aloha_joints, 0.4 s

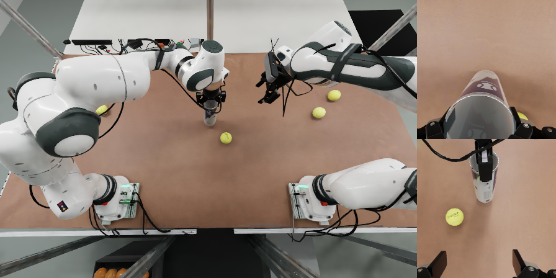R joints 23 -14 6 -138 35 132 -84, 409 -212 295, 0 45 -89, 100 1 0, 89. L joints -51 25 -1 -96 2 120 -56, 412 11 201, -1 2 -100, 5 -100 -2, 75. Camera -52 15 936, 35 1 -94, 0 -100 -1
[-0.892, 0.445, -0.023, -1.683, 0.027, 2.099, -0.974, 0.85, 0.395, -0.249, 0.104, -2.407, 0.608, 2.308, -1.462, 1.00]

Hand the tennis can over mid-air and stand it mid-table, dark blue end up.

[-0.897, 0.448, -0.032, -1.699, 0.032, 2.134, -0.956, 0.39, 0.396, -0.241, 0.105, -2.402, 0.609, 2.313, -1.464, 1.00]
